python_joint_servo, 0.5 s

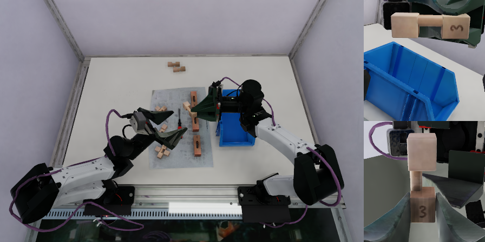R joints 24 76 44 30 -65 105, 216 -29 302, 3 100 -1, -28 0 -96, 18. L joints -52 57 15 65 2 -16, 194 31 278, 55 -74 38, -83 -50 24, 87. Camera -173 1 948, 48 2 -88, 1 -100 -2
right.servo_j([0.412, 1.327, 0.768, 0.529, -1.132, 1.836])
right.gripper.move(0.018)
left.servo_j([-0.908, 1.003, 0.260, 1.130, 0.035, -0.271])
left.gripper.move(0.087)

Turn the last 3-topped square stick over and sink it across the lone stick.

right.servo_j([0.428, 1.320, 0.773, 0.536, -1.119, 1.868])
right.gripper.move(0.000)
left.servo_j([-0.914, 0.994, 0.285, 1.218, -0.012, -0.271])
